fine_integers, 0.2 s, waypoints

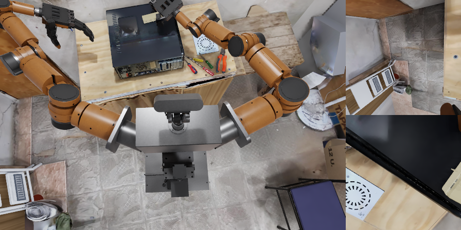R 675 69 199, 13 5 -99, -99 -5 -13, 72, tips -97 -70 153, -119 -144 155, -95 -163 152, -38 -90 42, -18 -109 36. L 473 591 260, -51 28 -81, 61 -54 -57, 151, tips -94 47 167, -181 206 117, -157 230 115, -36 90 44, -18 109 35. Camera -262 22 1280, 27 0 -96, -4 -100 -1
67512,6880,19931,-21864,20793,-854,7161,-9692,-6980,15268,-11888,-14413,15520,-9498,-16336,15206,-3752,-9047,4207,-1846,-10883,3552,47290,59056,26022,-23438,-11103,4864,15100,-9411,4669,16663,-18132,20624,11723,-15734,23038,11499,-3643,9035,4372,-1835,10931,3540

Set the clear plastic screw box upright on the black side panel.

67300,6768,20707,-21775,20830,-873,7054,-9690,-6990,15260,-11871,-14394,15523,-9482,-16318,15209,-3761,-9064,4218,-1899,-10921,3463,47282,59077,26029,-23433,-11105,4846,15100,-9423,4613,16688,-18096,20603,11780,-15699,23015,11554,-3648,9038,4363,-1869,10952,3474
